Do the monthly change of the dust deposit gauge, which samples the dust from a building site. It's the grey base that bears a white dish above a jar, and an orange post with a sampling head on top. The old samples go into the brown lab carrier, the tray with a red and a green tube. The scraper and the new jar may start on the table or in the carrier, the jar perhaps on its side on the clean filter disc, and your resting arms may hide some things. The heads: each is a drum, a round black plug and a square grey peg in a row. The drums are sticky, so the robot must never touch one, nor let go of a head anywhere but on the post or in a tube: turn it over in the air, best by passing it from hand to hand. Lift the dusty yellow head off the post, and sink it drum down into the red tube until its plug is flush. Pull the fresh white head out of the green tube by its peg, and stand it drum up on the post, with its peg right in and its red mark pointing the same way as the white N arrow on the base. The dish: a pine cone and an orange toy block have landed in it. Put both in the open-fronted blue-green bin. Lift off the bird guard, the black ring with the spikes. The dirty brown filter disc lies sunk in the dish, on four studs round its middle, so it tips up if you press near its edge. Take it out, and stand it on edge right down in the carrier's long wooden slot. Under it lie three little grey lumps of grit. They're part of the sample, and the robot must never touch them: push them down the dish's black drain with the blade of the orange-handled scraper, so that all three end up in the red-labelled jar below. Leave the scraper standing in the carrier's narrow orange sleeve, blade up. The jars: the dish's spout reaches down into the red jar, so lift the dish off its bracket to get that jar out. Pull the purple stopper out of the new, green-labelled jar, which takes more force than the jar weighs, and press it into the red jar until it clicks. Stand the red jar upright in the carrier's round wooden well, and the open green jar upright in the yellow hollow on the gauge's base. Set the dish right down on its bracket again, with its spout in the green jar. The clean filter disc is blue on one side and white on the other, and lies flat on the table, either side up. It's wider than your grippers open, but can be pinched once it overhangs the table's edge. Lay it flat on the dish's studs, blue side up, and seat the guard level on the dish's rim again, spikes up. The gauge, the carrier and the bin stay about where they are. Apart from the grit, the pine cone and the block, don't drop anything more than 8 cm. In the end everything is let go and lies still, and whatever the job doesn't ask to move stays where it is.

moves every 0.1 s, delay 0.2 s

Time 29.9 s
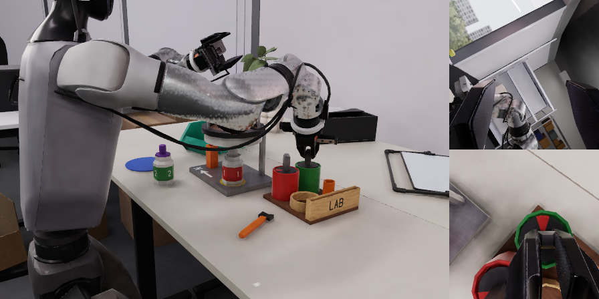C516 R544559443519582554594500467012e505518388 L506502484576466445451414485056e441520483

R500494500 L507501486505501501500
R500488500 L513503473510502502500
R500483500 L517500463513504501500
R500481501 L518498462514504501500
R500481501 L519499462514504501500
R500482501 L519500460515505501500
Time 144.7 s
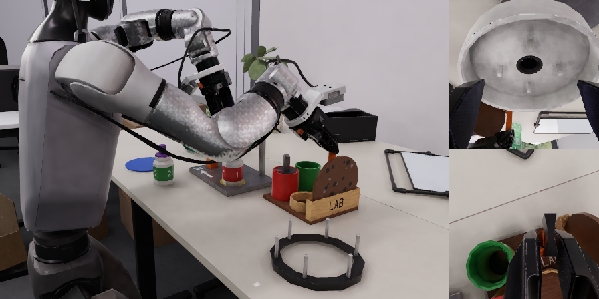C516 R554552429569571515522500402013e501530387 L503541453536593491525499597074e451492476

R499509500
R499511499
R500512499
R499512498
R500510499
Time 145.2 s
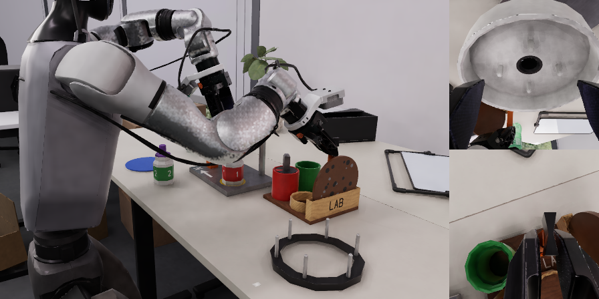C516 R554554430569570516523500403013e501531386 L503541453536593491525499597074e451492476

R500510499
R500511500
R499510499
R499510499
R500510499
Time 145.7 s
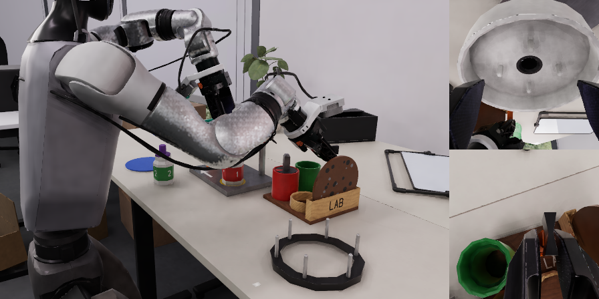C516 R554557430569570516523500403013e500533386 L503541453536593491525499597074e451492476

R500511500
R500510499
R500507499
R499504499
R499503499
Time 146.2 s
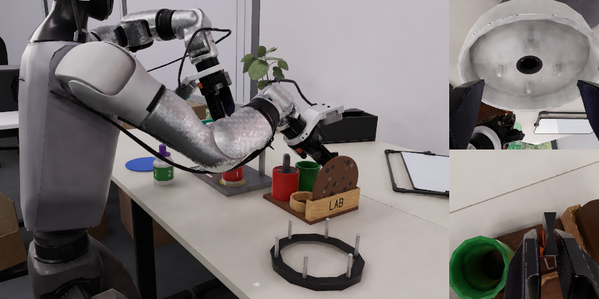C516 R554560430569570516523500403013e499534386 L503541453536593491525499597074e451492476

R499503499
R499502500
hold
hold
hold
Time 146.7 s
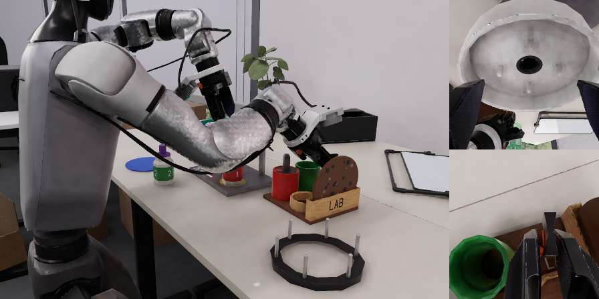C516 R554561430569571516523500403013e499534386 L503541453536593491525499597074e452493476

hold
L503507499499500499500
L506515499
L508520498499499498500
L509520497
L506512497
L504505498
L501501499
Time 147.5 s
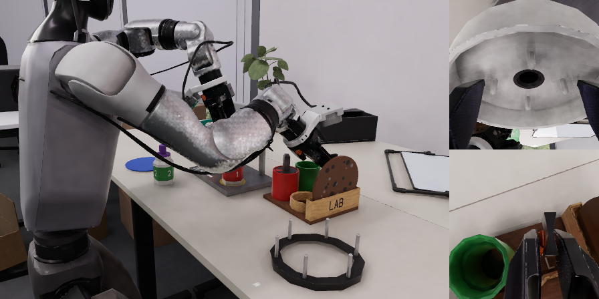C516 R554561430569571516523500403013e499534386 L506548453538592491524500597074e453496477

hold
L500501499500500500476
L500501499500500500476
L500501499500500500485
L500501499500500500488
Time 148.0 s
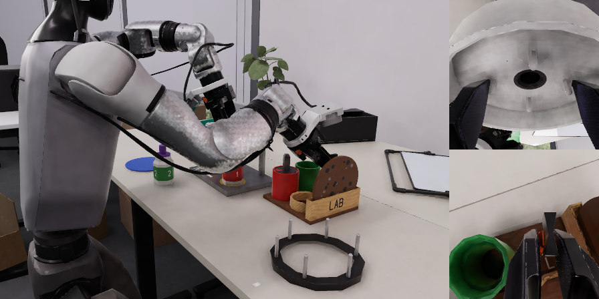C516 R554561430569571516523500403013e499534386 L506548452538592490524500597063e453497476

L500501500500500500488
L500501500500500500488
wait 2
L500493500
L500484500
L500477500
L500473500
L500481500
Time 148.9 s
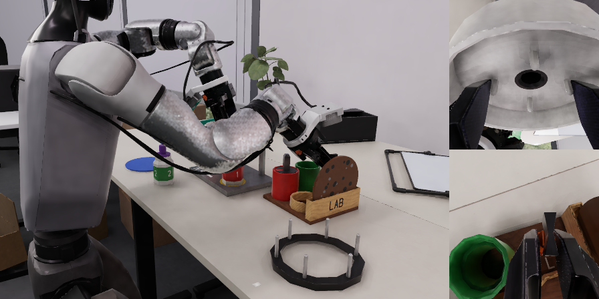C516 R554561430569571516523500403013e499534386 L506545452538592491525500597063e453496476

L500489501
L500495501
L501495501
L501496500
L501496501
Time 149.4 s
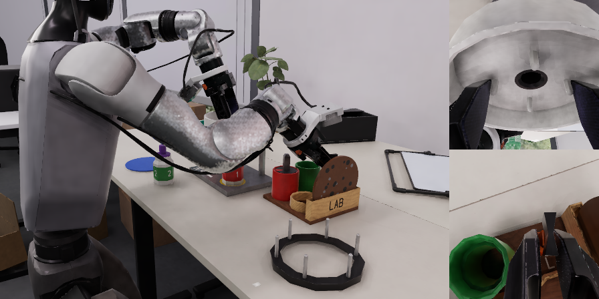C516 R554561430569571516523500403013e499534386 L506541452538592491524500597063e453493475

L501496500
L501497500
L500498500
hold
hold
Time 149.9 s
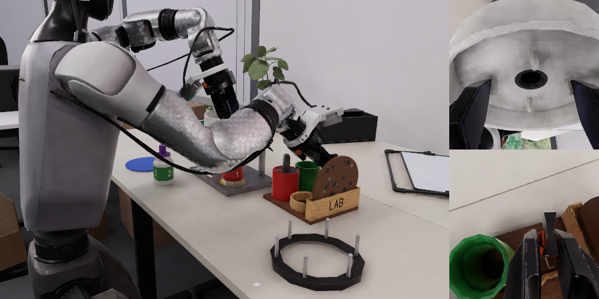C516 R554561430569571516523500403013e499534386 L506541452538592491525500597063e453493475

hold
hold
R500500499500500500516
R500500500500500500516
R501500500500500500513
R502497501
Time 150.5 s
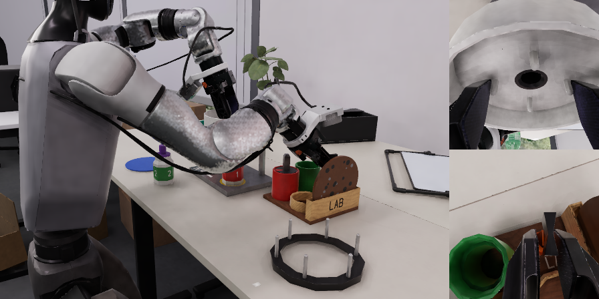C516 R554562430568571516523500403026e499534386 L506540452538592491524500597063e453492475

R501497501
R501497501
R501497501
R491487498
R480478495
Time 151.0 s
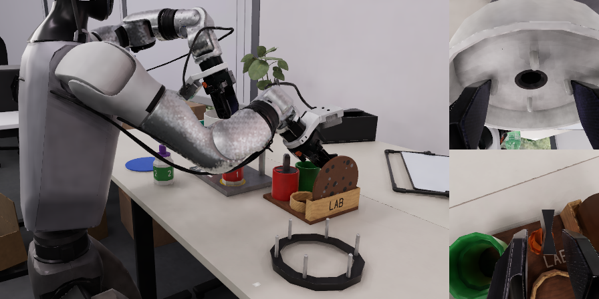C516 R554562430568571515522500403027e499535385 L506540452538592491524500597063e453492475

R473470495505498498500
R473468494510496497500
R475466494515495494500
R477465493518494492500
R478469493518493490537
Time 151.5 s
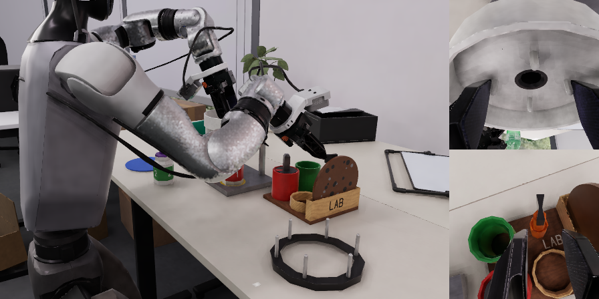C516 R544549427572565525525510404027e495539380 L506540452538592491524500597063e453492475

R478473491518492489537
R478482491516490488525
R478487491514488486506
R479494492511488485500
R479498493509487484500
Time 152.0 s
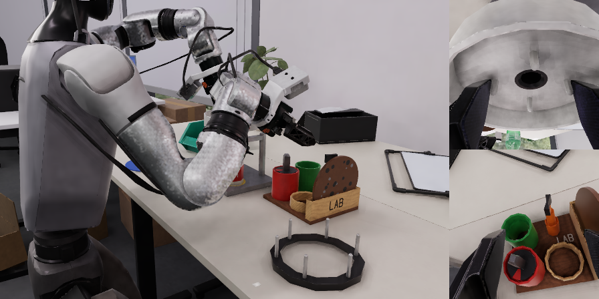C516 R536541424575546547539527412063e487545370 L506540452538592491524500597063e453492475

R479506497507486484500
R479510500506485485500
R479514505504484485500
R476517509503482485500
R475521513502482486500
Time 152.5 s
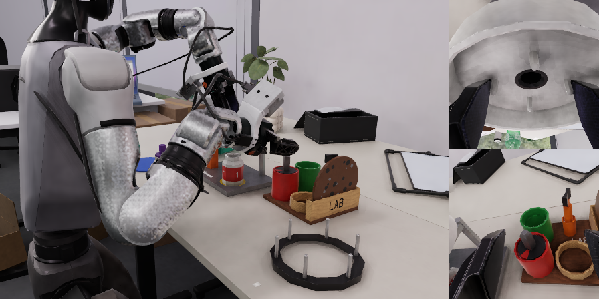C516 R527544422570524567562525426063e471550359 L506540452538592491524500597063e453492475

R474524515501481487500
R472526520501481489500
R470528522500480490500
R477522516500487495500
R478521516499487496500
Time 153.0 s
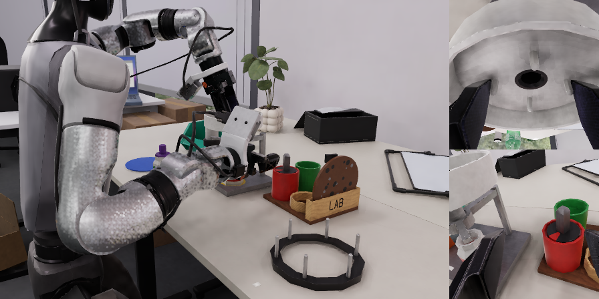C516 R516553430551509585585512448063e462551355 L506540452538592491524500597063e453492475

R478520517499488497500
R478522518499487496500
R483516511499492498500
R485514509499493499500
R485513508499493500500
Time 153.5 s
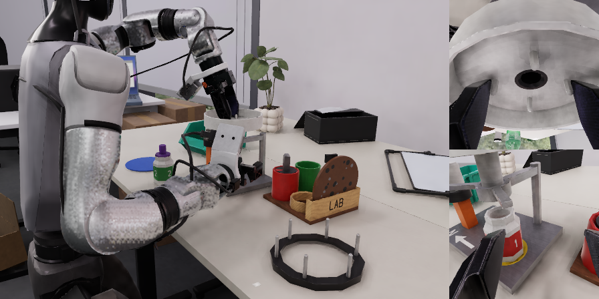C516 R510559437539506592592506461063e462552357 L506540452538592491524500597063e453492475

R486513509500493500500
R487512507500494500500
R488511506500495500500
R489510505499496500500
R489509505499496500500
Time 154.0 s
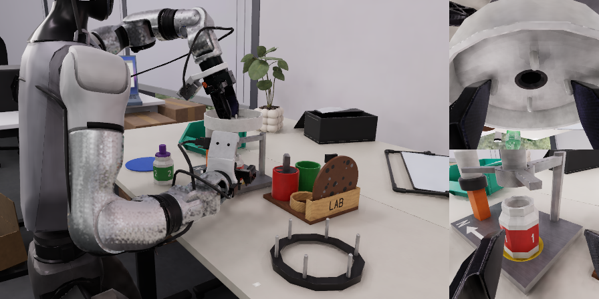C516 R507562440531505595595503469063e463553359 L506540452538592491524500597063e453492475

R489509505499496500500
R489508505500496501500
R491507503500497501500
R493505501
R494505500
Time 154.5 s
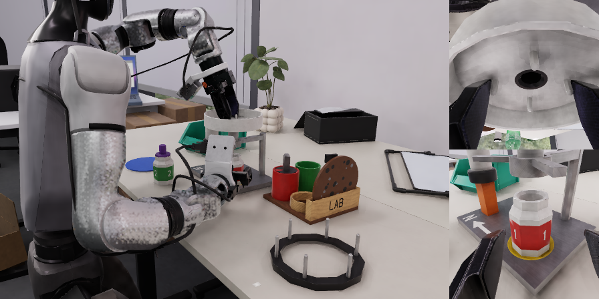C516 R505564443527504596596501473063e464553360 L506540452538592491524500597063e453492475

R494504500
R494504500
R494504500
R496503500
R497502500
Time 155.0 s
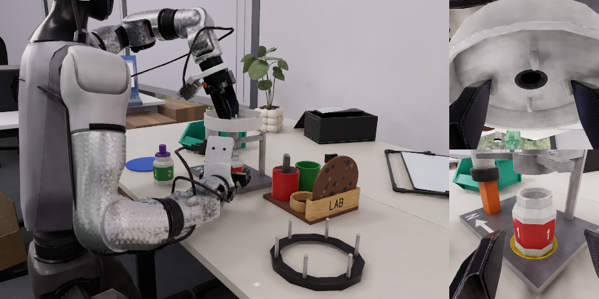C516 R504564443526505596597501474063e464553360 L506540452538592491524500597063e453492475

R498501500
hold
hold
hold
R502501508499502500500
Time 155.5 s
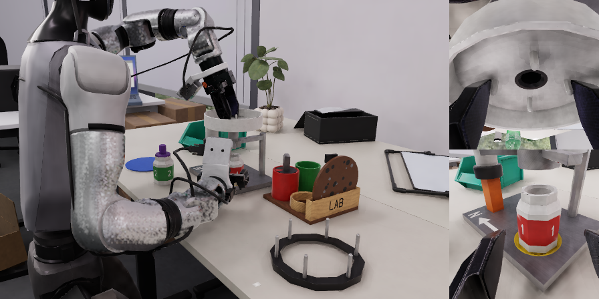C516 R503565443525505597597502474063e464554361 L506540452538592491524500597063e453492475

R503502515499504500500
R504504518499504500500
R502505511
R503506509498502500500
R502504509
R503503510498502500500
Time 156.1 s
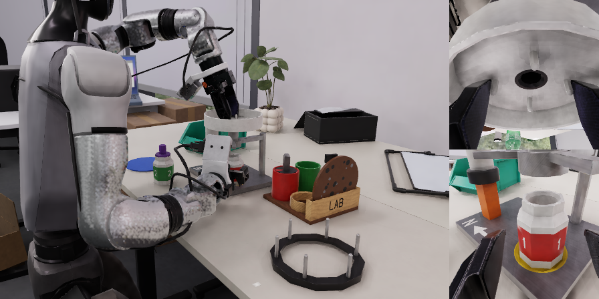C516 R504565448529505596596501471063e464555365 L506540452538592491524500597063e453492475

R502503509499502500500
R502503509499503500500
R502503509
R501502508
R501502505
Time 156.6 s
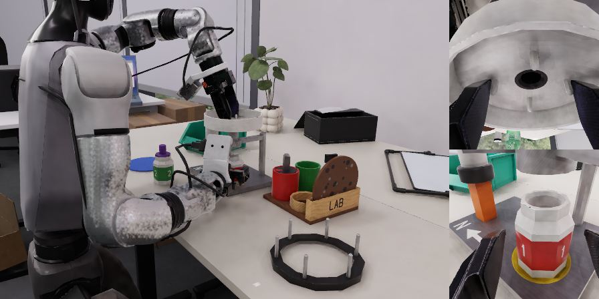C516 R505566452532506594595501468063e465555368 L506540452538592491524500597063e453492475

R500502502
R500501501499500499460
R500500501499500499460
R500500501500500500460
R500500501500500500460
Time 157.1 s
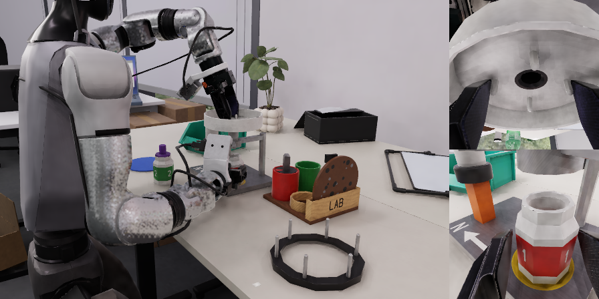C516 R505566453533507594594500467044e465556369 L506540452538592491524500597063e453492475

R500500501500500500460
R500500501500500500460
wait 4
R500496499
R500492499
R496492485
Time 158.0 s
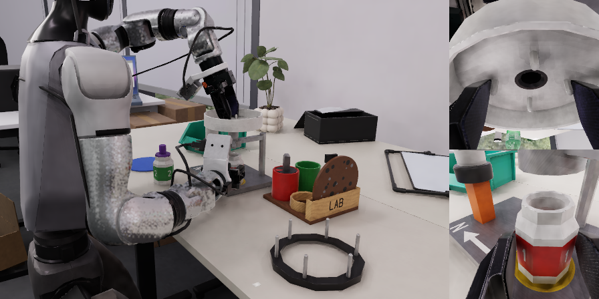C516 R505566453533507594594500467044e465555368 L506540452538592491524500597063e453492475

R493494470
R495496474
R495495473
R494496468
R495495473
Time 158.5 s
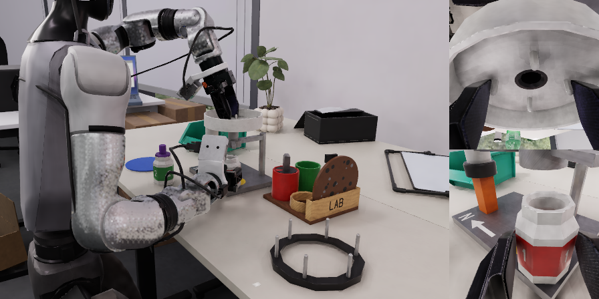C516 R503565445533508594594500467044e462553361 L506540452538592491524500597063e453493475

R496495475 L500504501
R496495475 L500508500
R496495473 L500510500
R498495483 L500508500
R499496485 L500508500
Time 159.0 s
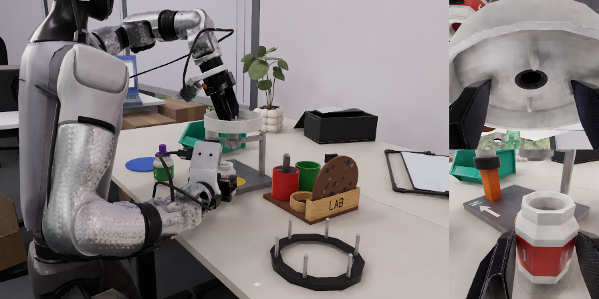C516 R500565433533508594594500467044e457550353 L506542452538592490524500597063e453493475

R499497486 L500509500
R499499485e490496495 L500510500
R500500488e491497497 L500509500
R501503491 L500508499
R500506494 L500509499
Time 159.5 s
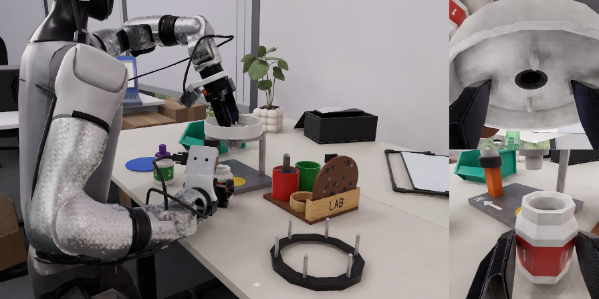C516 R499565428533506594594501467044e455547350 L506545452538592490524500597063e453495476

R500508495 L500509499
R500508496 L500510500
R500506497 L500508499
R500503498 L500505499
R499501498 L500503499
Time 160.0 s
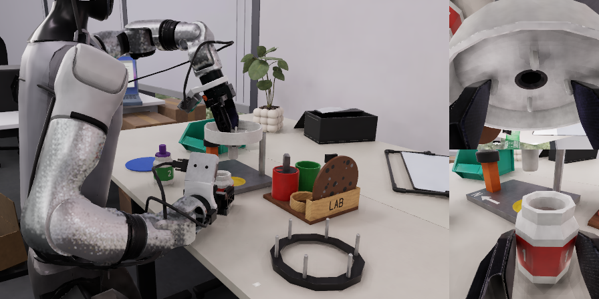C516 R499568426534506594594501466044e454548350 L506548452539592490524501597063e453497476

L500502499
L500502499
L500502500
hold
hold
